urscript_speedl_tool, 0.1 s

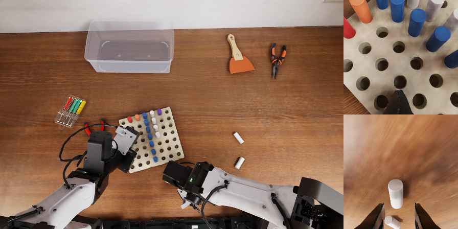R 133 759 84, 32 92 24, -55 -3 83, 29. L -130 765 188, 34 76 55, 86 -1 -52, 0. Camera 794, 1 93 37, 100 -1 0

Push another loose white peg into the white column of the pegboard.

speedl(in_tool([0.020, 0.004, 0.041, 0.07, -0.02, 0.00]), a=5) # right
rq_move(175) # right
speedl(in_tool([0.000, 0.000, 0.000, 0.00, 0.00, 0.00]), a=5) # left
rq_move(255) # left
